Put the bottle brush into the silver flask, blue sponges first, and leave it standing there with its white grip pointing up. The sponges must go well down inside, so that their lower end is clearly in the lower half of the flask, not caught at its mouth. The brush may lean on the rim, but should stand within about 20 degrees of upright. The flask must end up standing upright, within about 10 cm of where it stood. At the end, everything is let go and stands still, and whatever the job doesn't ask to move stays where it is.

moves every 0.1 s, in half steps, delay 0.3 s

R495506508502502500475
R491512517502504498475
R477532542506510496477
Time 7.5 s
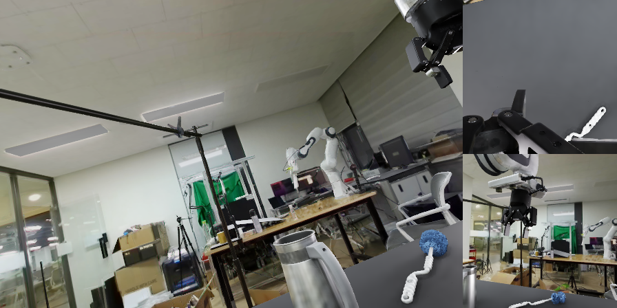C488 R615490343490599492402492519085e595386237

R462548563508516494487
R445574586509524491500
R434590602511528491500
R429604611513532491500
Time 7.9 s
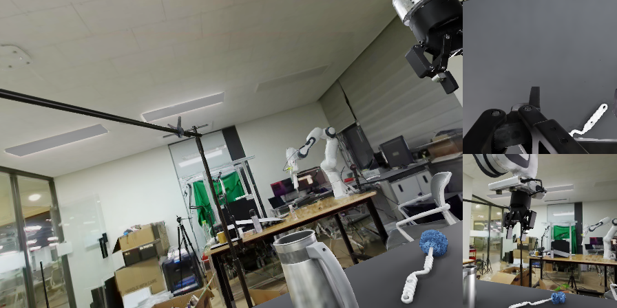C488 R614492345492599494402493521061e595386240

R429610615513532491500
R431614615513534491500
R435614618513534489500
R441614620513534487500
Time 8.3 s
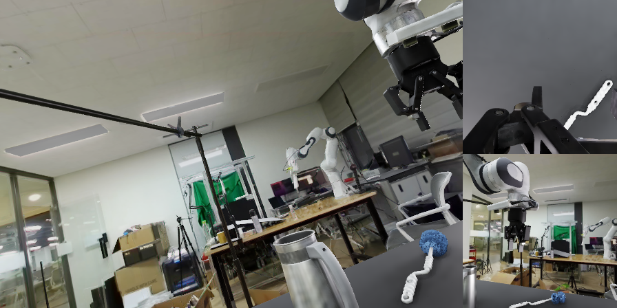C488 R605504359497600501406497533059e594387251

R444618622513532487500
R445622620513532487500
R447626620513532487500
R453632617513532485500
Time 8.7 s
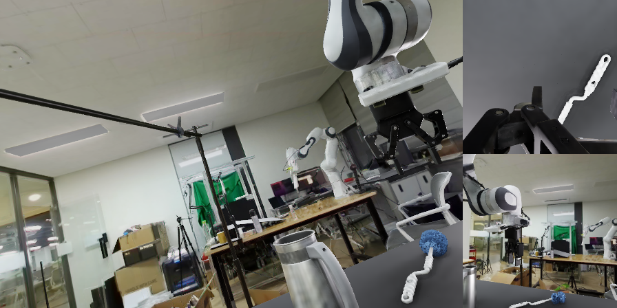C488 R594521373503600509412498548059e591391270

R457634615515532485500
R467632606515530485500
R474626598515528485500
R487610581513524487500
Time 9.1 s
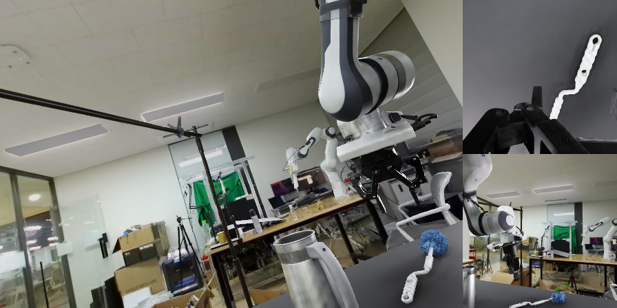C488 R585539387510599514421500561059e586402288

R496592568511520489500
R505566554509514491500
R509544542507510492500
R510520531506506494500
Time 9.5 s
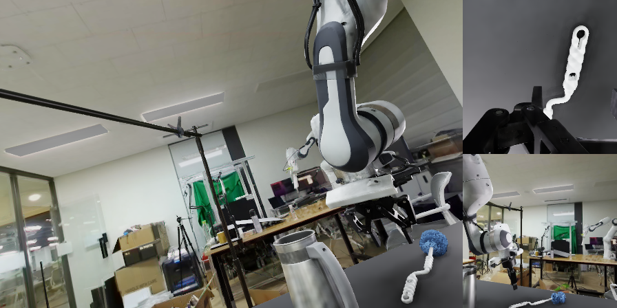C488 R580558397518597517430500572059e577416302

R506506526506502496500
R503498520
R503496516
R503496514
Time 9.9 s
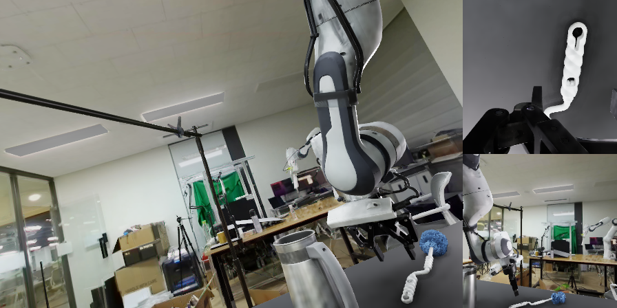C488 R581565401521596518434501575059e573423307

R503496512
R503498510
R502500508
R500502504
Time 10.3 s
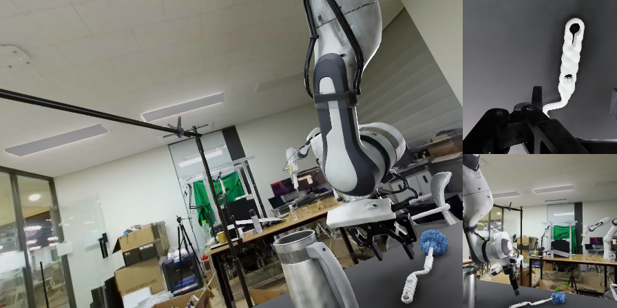C488 R581565402521596519434500575059e572424307

hold
hold
hold
hold
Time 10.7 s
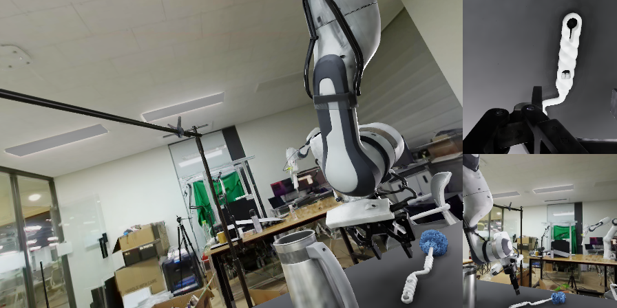C488 R581565403522595520434500575059e572424307

hold
R502508502
R504518504
R509542511500502500500
R515566517
R517580521
R520588525
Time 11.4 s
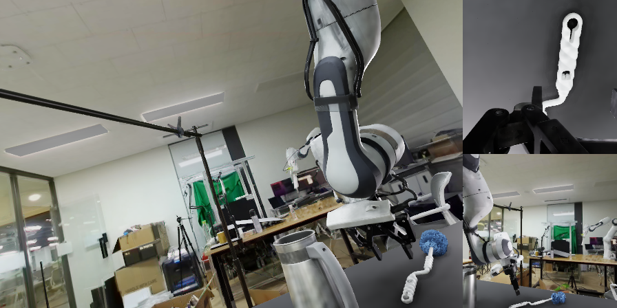C488 R581566403522595520434500575059e572426308

R517578523
R513566523
R507546520
R501532516500504504500
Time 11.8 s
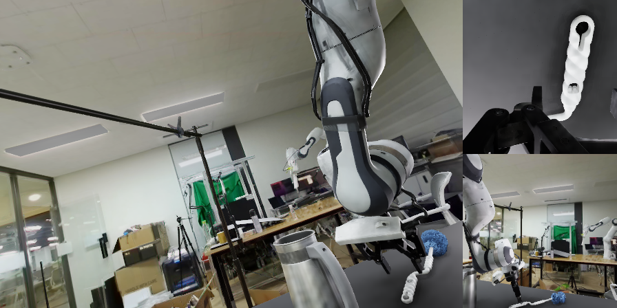C488 R584576405524595520434501575059e571433312

R497518512500504506500
R495510508498504506500
R496504504498504506500
R496502502498504506500
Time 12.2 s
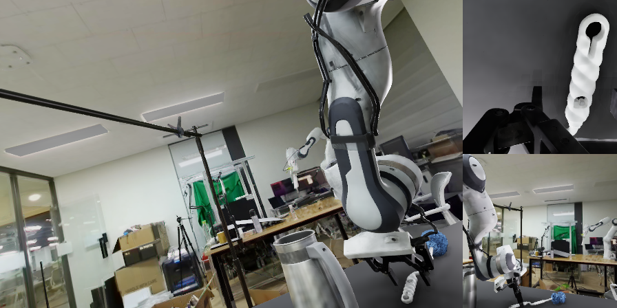C488 R586583407525595520434501575059e572440315

R496504498498504506460
R496504498498504506460
R496504498498502504460
R498502498498500502460
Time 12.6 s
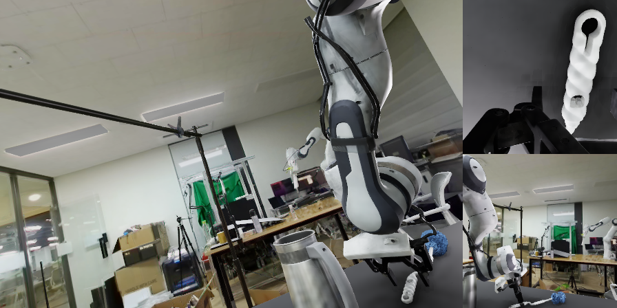C488 R586584408524595520434501575058e572441315

R500500498498498500463
R500500498498498500472
R500500498498498500478
R500500498498498500478
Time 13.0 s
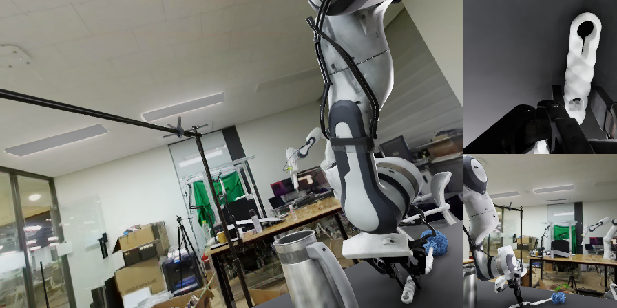C488 R585584408523595520436499577025e572441315

R500500498498500500478
hold
hold
hold
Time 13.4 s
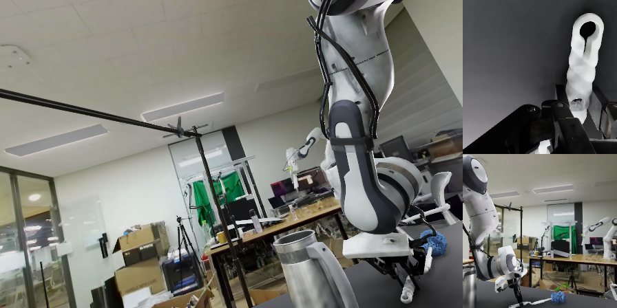C488 R585584408522596520435499576022e573441315

hold
hold
hold
hold
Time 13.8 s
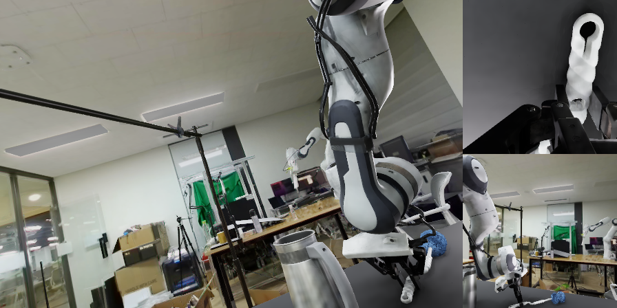C488 R585584408522596519435500576022e573441315

hold
R500488500
R500476500
R500440498
R500406498
R498362494494502506490
R497332484489502513490
R495312476481504523490
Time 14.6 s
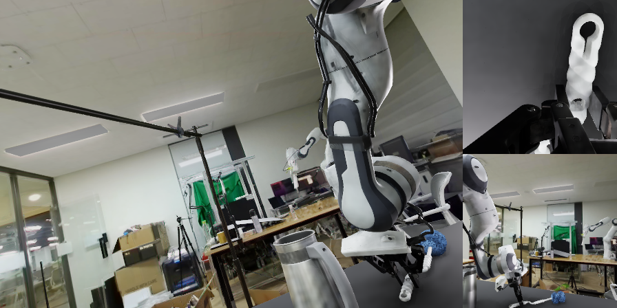C488 R585582408522596519435500576022e573439315

R494306470478506527490
R494306466474508534490
R490314465472508536490
R484320469472508540490
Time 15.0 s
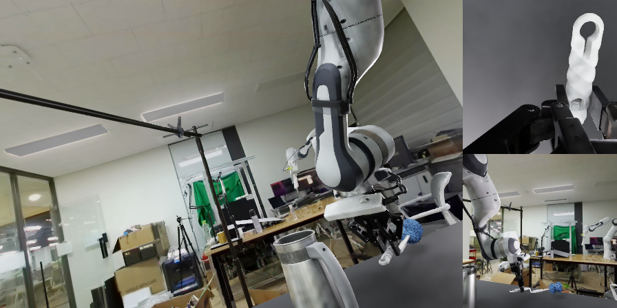C488 R584561410516598513437500578022e579426310

R480326475473510542490
R477332479471510544490
R475336484471512544490
R471338486469512546490
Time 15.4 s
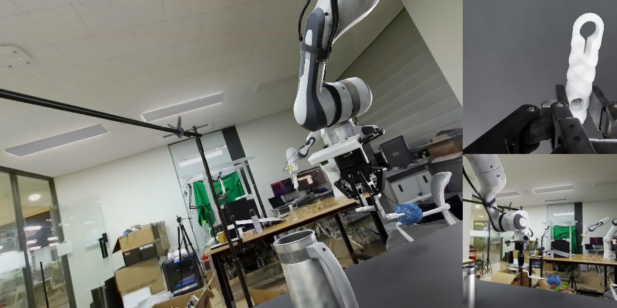C488 R582533406496600497441500581022e588413301

R469342486469514548490
R463344484469514548490
R461348484471516548490
R451358483471516548490
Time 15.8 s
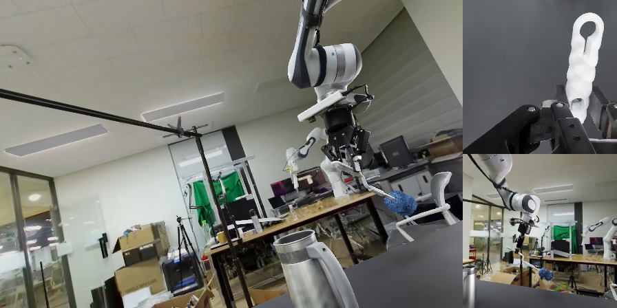C488 R577506401471594482446500584022e595409298

R443366482469518546490
R430378474469518544490
R420386467469520542490
R405402456468518540490
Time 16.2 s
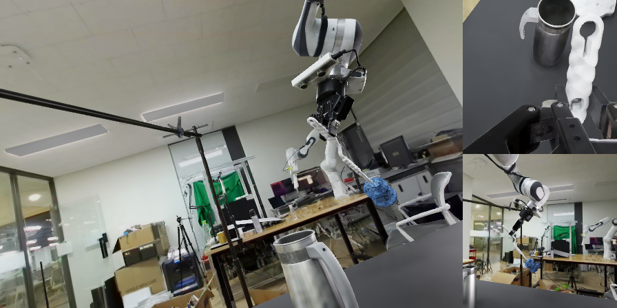C488 R569480396444578471450496586022e600409298

R396412442470518538490
R383436427470518534490
R374456414472518530490
R378484407473518524490
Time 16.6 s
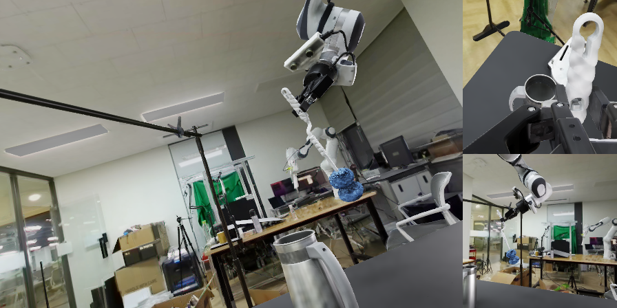C488 R555460391424556466455494589022e602409297

R384504413477518517490
R405524426482518507490
R422534439488516501490
R449536455492516495490
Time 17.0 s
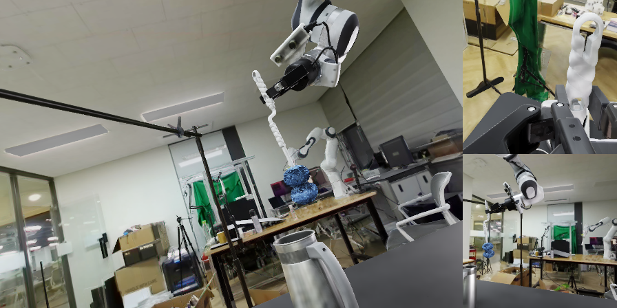C488 R535449381414534462458495591022e599403290

R468534468493514490490
R487530483495514490490
R498526492495512490490
R504524500495512490490
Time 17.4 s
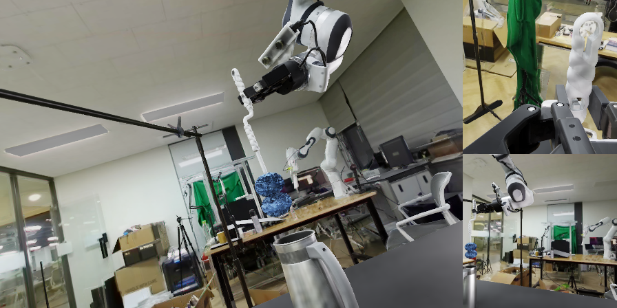C488 R522450372411526462460496591022e596398284

R504524502495512490490
R504524504495512490490
R506524504495512490490
R506520500495510490490
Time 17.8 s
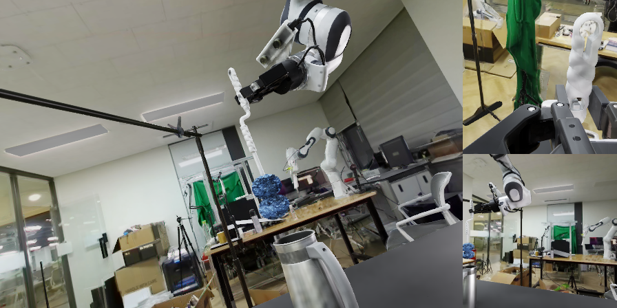C488 R520450370411526463460497592022e595397282

R504512500496506492490
R502504498498504494490
hold
hold
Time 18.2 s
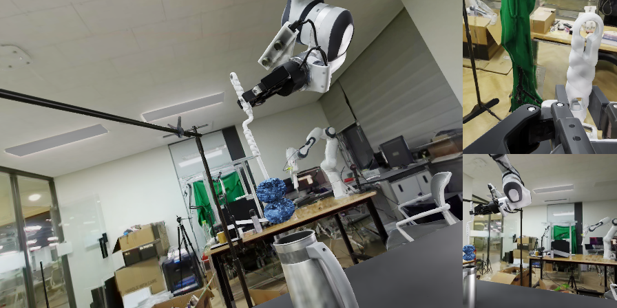C488 R521453371410528466464498593022e595396281

hold
hold
R500502502
R500502504
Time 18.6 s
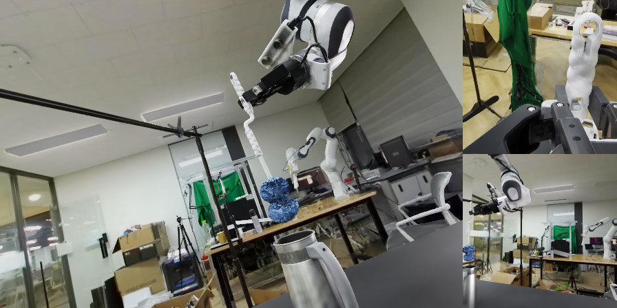C488 R521453370410530467466500594022e594395279

R500516506
R501528508
R499546508
R498560506
R500570504
R500574504
R502574502
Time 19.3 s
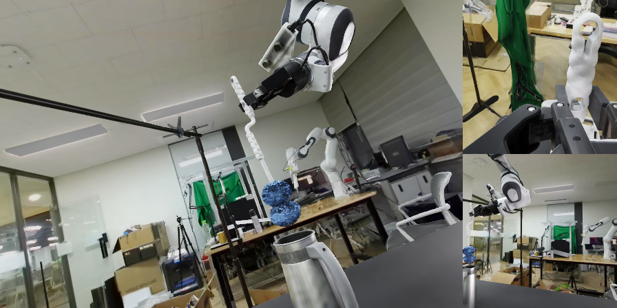C488 R521456371410530468467501594022e594396280

R502574502504494502490
R502576502504494502490
R502578502504494500490
R502588502504496500490
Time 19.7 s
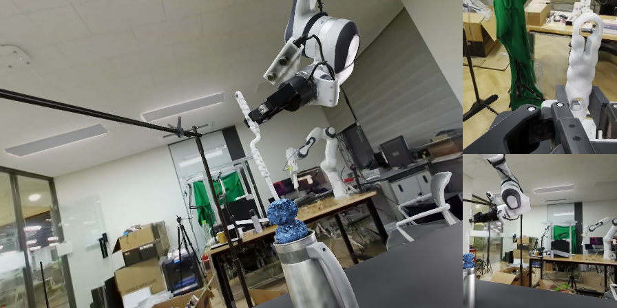C488 R521465371410529468467502594022e595398283

R502596500504496500490
R502614500504494502490
R502628500504494502490
R502638500504494502490
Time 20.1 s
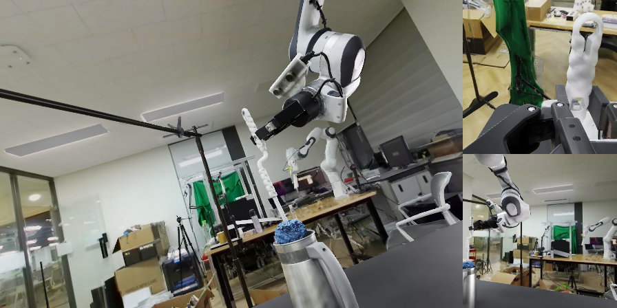C488 R521476371410530468467502594022e595401288

R500642500504494502490
R500630500504494502490
R500616502504494502490
R500592504504494502490
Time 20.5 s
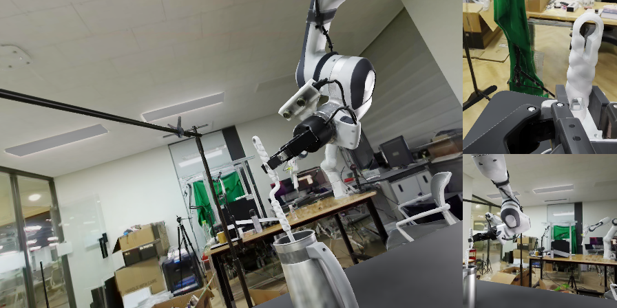C488 R521494371410530468467502595022e595406294

R500574506506494502490
R499552510506494504490
R499536510506494504490
R499522510506494502490
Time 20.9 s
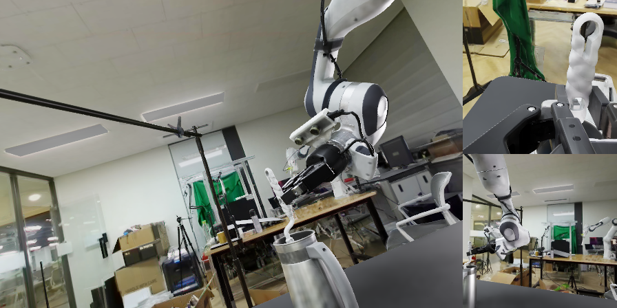C488 R521511370410530468468503595022e596412301

R499512510506494502490
R499506508506494502490
R499504508506492502490
R498506506504492502490
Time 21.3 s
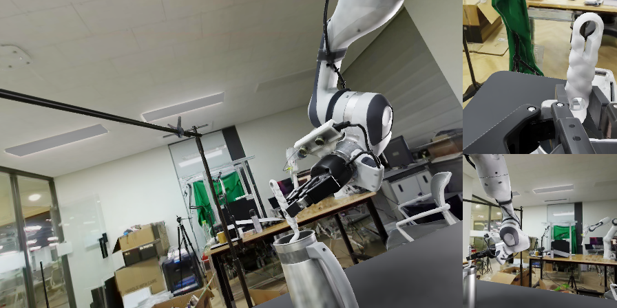C488 R521516370410530469468503595022e596415304

R498506506504494502490
R498506504504494502490
R500504502
hold
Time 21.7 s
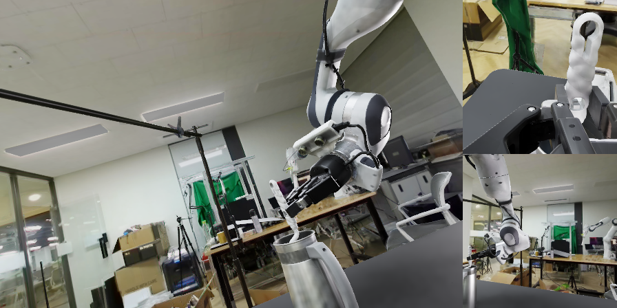C488 R521517371410530468467502594022e596416304

hold
R500494498
R500494496
R500496496
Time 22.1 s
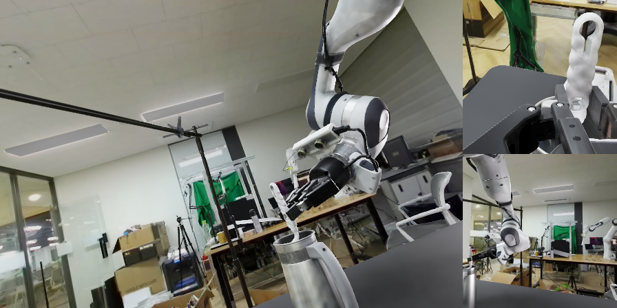C488 R521518372411531467465500594022e596417305

R502496498
R502498498
hold
hold
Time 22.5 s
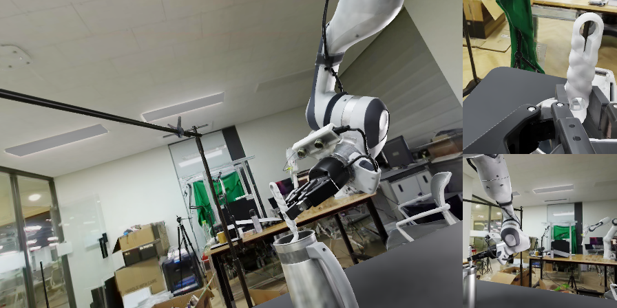C488 R521517371411530466465500594022e596417305

R502498498498500500525
R502498498498500500525
R502498500500502500525
R502500500500502500517
R502500500500502500508
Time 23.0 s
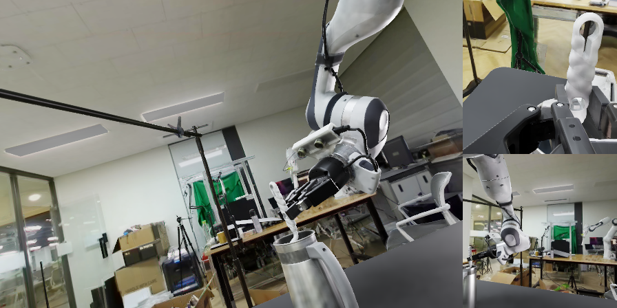C488 R521517371411530466464500593025e596417305

hold
hold
hold
hold
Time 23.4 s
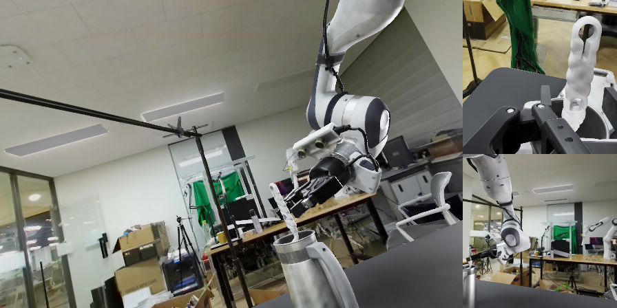C488 R521517371411530466465500594046e596417305

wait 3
R506496504500500500538
R514492507500500500538
R539482516500500500536
R560472524500500500526
R580458531500500500517
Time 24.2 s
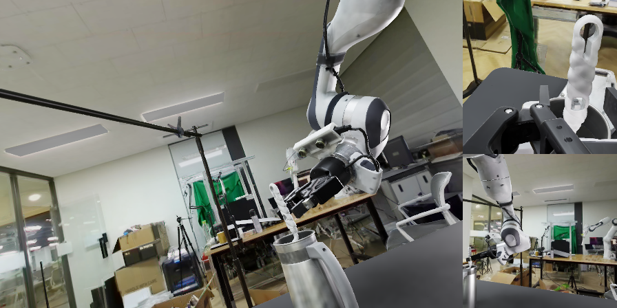C488 R521517371411530466465500594053e597417305

R592450536500498498509
R584450533
R570456528
R547468519
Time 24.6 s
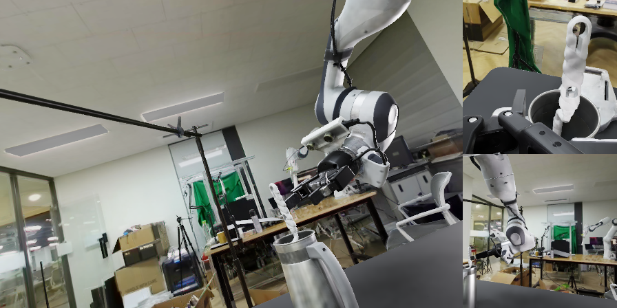C488 R529514374410529468466499594084e599417304

R529478512498496496500
R514488507498496496500
R508494503496496496500
R506496502496496496500
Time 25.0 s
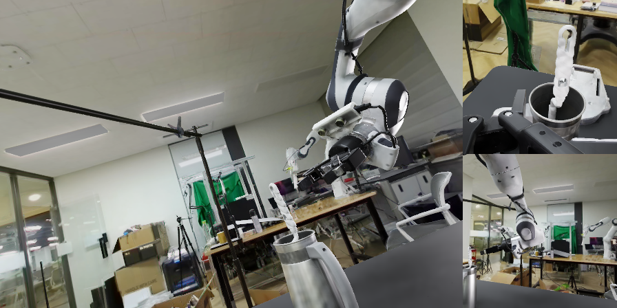C488 R540508378409529469467498594084e603416303

R506498502496496496500
R506498502498496496500
R506498502498496496500
R506498504
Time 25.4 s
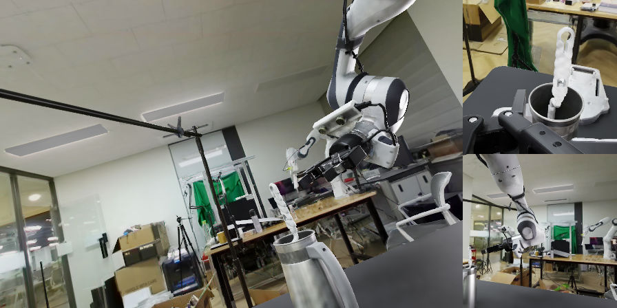C488 R540507378409529469467498594084e603416303

R502500504
hold
R498504502
R496506500
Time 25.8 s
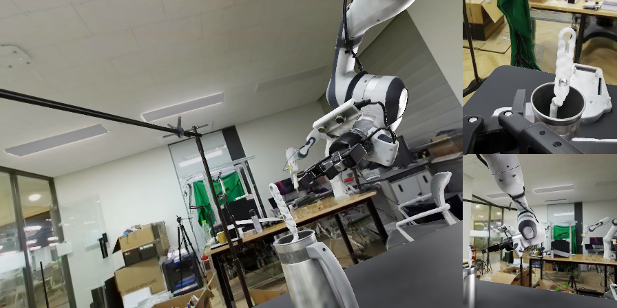C488 R541506378410530467466500594084e603416303

R498506500
R500504502
hold
hold
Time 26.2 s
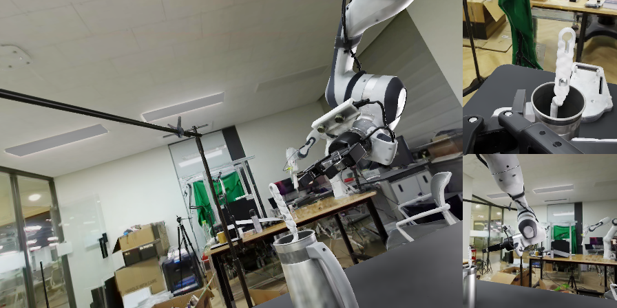C488 R541506378411530467465500594084e603416303

hold
hold
hold
hold
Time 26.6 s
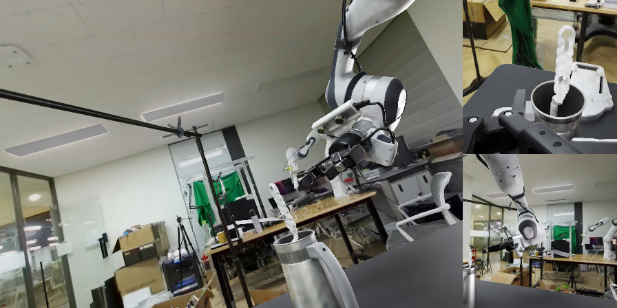C488 R541507379411530467465500594084e603416304

hold
hold
hold
hold
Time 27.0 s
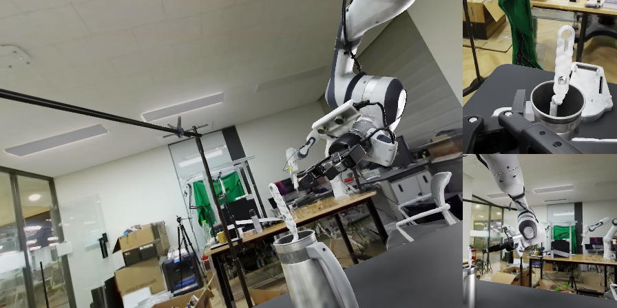C488 R541507379411530467465500594084e603417304

hold
hold
hold
hold
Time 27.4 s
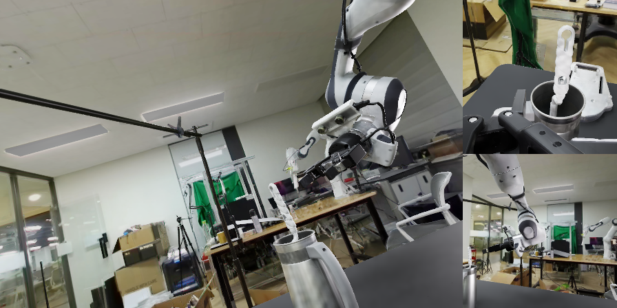C488 R541507379411530467465500594084e603417304

hold
hold
hold
hold
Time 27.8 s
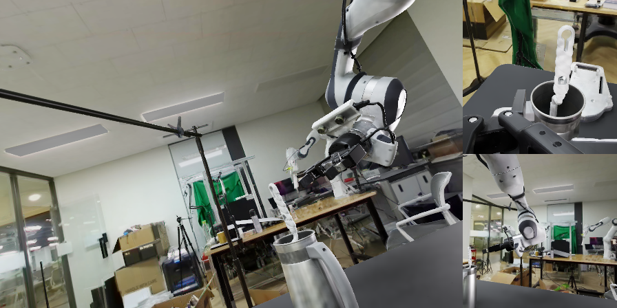C488 R541507379411530467465500594084e603417304

done
